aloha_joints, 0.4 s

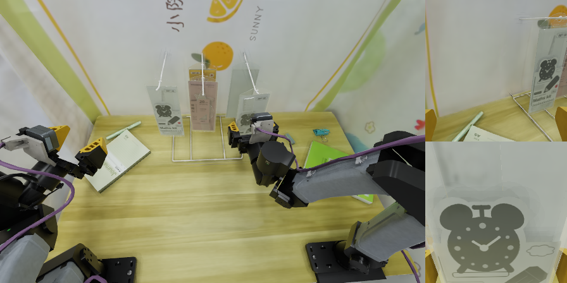R joints 50 102 32 66 46 0, 353 -99 165, 100 6 -3, 6 -100 4, 85. L joints 29 44 12 32 52 0, 279 334 232, 92 -40 1, -40 -92 0, 93. Camera -13 54 620, 56 -7 -83, -7 -100 3
[0.498, 0.774, 0.217, 0.565, 0.909, -0.001, 0.99, 0.867, 1.776, 0.565, 1.159, 0.803, 0.000, 0.91]

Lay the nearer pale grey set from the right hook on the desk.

[0.498, 0.774, 0.217, 0.565, 0.909, -0.001, 1.00, 0.904, 1.707, 0.510, 1.168, 0.800, 0.002, 0.71]
